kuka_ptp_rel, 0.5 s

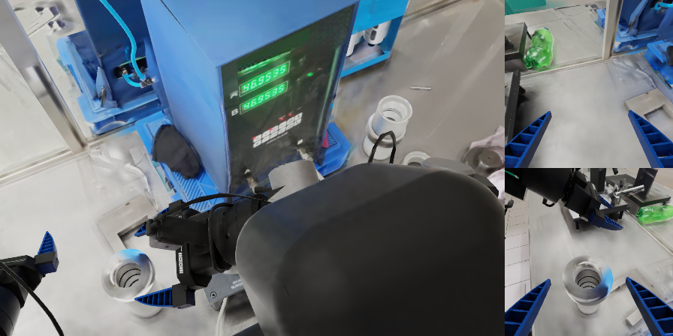R joints -40 -33 46 -134 141 -61 103, 296 132 213, 30 81 -50, 94 -34 1, 101. L joints -8 14 32 -126 -138 -82 -63, 444 321 171, 80 -21 -57, -25 -97 0, 102. Camera 15 81 955, 43 -22 -88, -45 -89 0

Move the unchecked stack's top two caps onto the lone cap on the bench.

R: PTP_REL {A1 4.47, A2 -0.78, A3 -4.58, A4 -0.92, A5 -3.48, A6 1.27, A7 -0.42}
R: GRIP(102.2)
